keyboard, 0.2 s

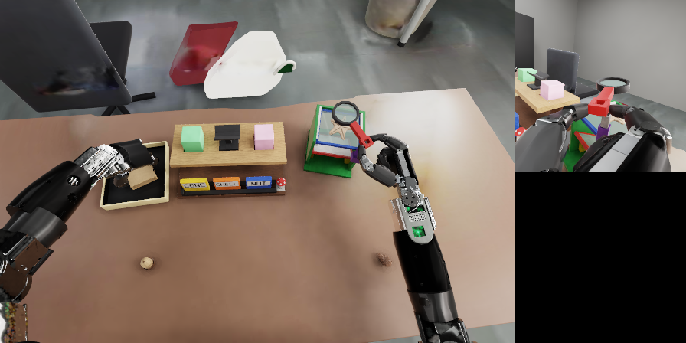R 245 493 329, -68 -8 73, 73 -15 67, 22, tips 15 27 148, 1 70 144, -6 34 78, -21 38 75, -39 42 75. L -317 632 328, -25 94 22, 69 1 72, 72, tips -46 -4 141, -35 90 137, -20 31 71, -5 35 68, 12 40 69. Camera 667, 0 89 46, 100 0 0

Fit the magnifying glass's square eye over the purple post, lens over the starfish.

R> d1 f2 w1 x22 L> x44
